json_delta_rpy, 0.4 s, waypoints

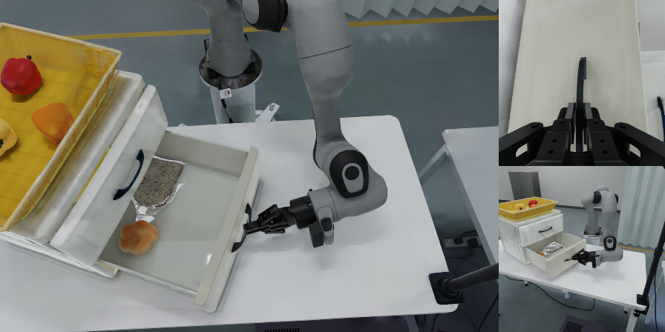R 672 -30 95, 7 -98 -16, -8 -17 98, 8. Camera 939 -54 862, -50 5 -87, 16 99 -3

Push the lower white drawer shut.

{"arm": {"position": {"x": -17.0, "y": -32.8, "z": 18.5}, "rotation": {"roll": -0.7, "pitch": 0.1, "yaw": -0.3}, "grip": 0.00}}
